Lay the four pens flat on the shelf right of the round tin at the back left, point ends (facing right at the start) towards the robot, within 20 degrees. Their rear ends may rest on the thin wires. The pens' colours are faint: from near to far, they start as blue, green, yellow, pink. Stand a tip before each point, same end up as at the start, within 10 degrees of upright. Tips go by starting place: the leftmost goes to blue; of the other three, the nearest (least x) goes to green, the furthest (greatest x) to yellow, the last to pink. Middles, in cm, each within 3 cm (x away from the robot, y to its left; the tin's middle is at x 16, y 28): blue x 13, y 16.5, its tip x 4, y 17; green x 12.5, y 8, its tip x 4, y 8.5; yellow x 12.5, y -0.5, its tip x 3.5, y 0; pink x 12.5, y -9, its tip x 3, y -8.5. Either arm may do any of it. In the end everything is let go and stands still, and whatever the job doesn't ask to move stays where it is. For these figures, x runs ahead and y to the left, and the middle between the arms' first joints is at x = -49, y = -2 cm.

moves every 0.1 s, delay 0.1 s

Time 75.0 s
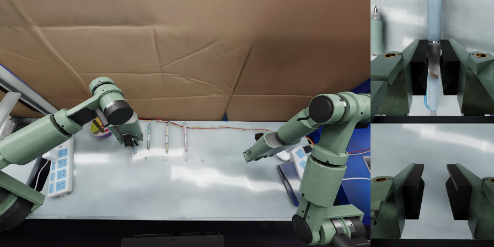C562 R564646286499600500598501518020e579616235 L447659308496600498401496484010e397582254

L485503514500508501491e500495502
L488502511500506500491e499496502
L492502508500505500491e499497501
L495501505e501498501
L498500502e501499500
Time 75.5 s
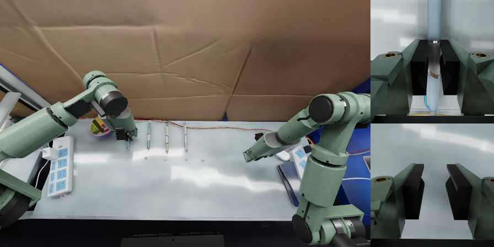C562 R564646286499600500598501518020e579616235 L441661313495600499400495495010e396581255

hold
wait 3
L499501501
L500502501
L500502500
L500502500
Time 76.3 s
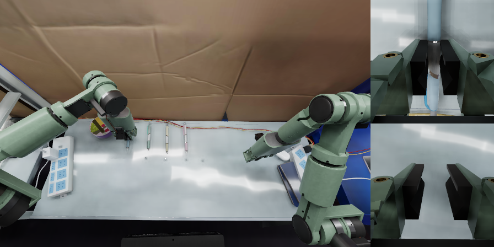C562 R564646286499600500598501518020e579616235 L440661313495600499400495495010e396580255

L500502500
L500502500
L500503500
L500503500
L500502500
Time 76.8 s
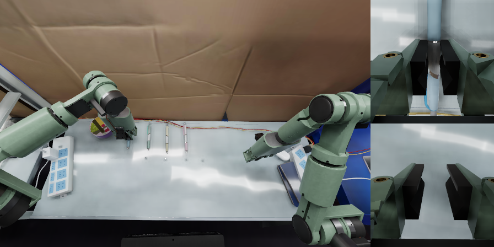C562 R564646286499600500598501518020e579616235 L441662313495600499400495495010e397581255

L500502500
hold
hold
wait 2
L500500500500500500514
L500500500500500500512
